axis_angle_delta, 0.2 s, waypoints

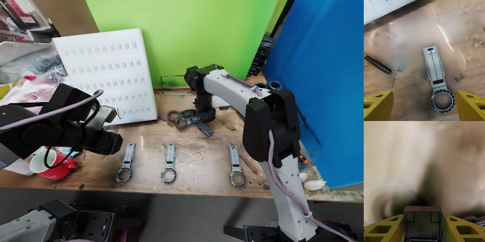R 430 -87 26, 10 -14 -98, -94 -35 -5, 32. L 232 236 146, 35 -7 -93, -20 -98 0, 59. Camera 38 -25 587, 54 6 -84, 8 -100 -2

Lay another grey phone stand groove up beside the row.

right position: -0.2 -0.1 1.9; rotation: 0.41 -0.91 0.04 1.4; gripper: 0.0
left position: 0.0 0.0 0.0; gripper: 6.0
